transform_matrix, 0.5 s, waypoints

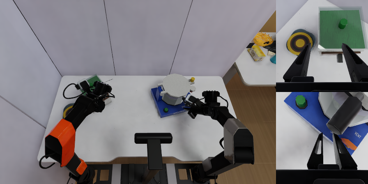R 336 -255 105, 48 45 -75, 80 -58 16, 19. L 352 295 222, 64 46 -61, 59 -81 1, 60. Camera -81 49 943, 53 -2 -85, -1 -100 2
right matrix: 0.361 0.800 0.480 0.336 0.680 -0.578 0.452 -0.255 0.638 0.163 -0.752 0.105; gripper: 0.019
left matrix: 0.493 0.589 0.641 0.352 0.364 -0.808 0.463 0.295 0.790 0.005 -0.613 0.222; gripper: 0.060

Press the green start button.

right matrix: 0.598 0.544 0.588 0.316 0.466 -0.834 0.297 -0.214 0.652 0.096 -0.752 0.109; gripper: 0.015
left matrix: 0.493 0.589 0.641 0.352 0.364 -0.808 0.462 0.295 0.790 0.005 -0.613 0.222
